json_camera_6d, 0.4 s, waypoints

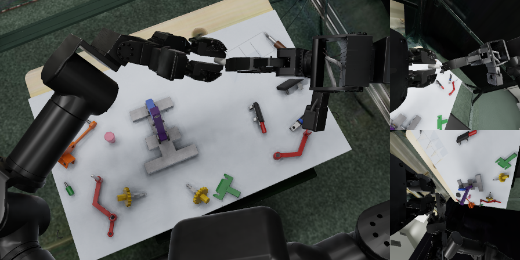R 86 -137 820, -78 -7 62, -62 5 -78, 15. L 52 -152 838, 81 0 58, -20 94 29, 15. Camera 1046, 1 -28 -96
{"right": {"position": [0.086, -0.137, 0.820], "rotation": [-0.021, 0.996, 0.084, -0.621, 0.053, -0.782], "gripper": 0.015}, "left": {"position": [0.052, -0.152, 0.838], "rotation": [0.545, 0.351, -0.762, -0.202, 0.936, 0.287], "gripper": 0.015}}

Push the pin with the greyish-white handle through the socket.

{"right": {"position": [0.108, -0.138, 0.805], "rotation": [-0.029, 0.996, 0.089, -0.626, 0.052, -0.778], "gripper": 0.015}, "left": {"position": [0.052, -0.152, 0.838], "rotation": [0.544, 0.350, -0.762, -0.202, 0.937, 0.286], "gripper": 0.000}}
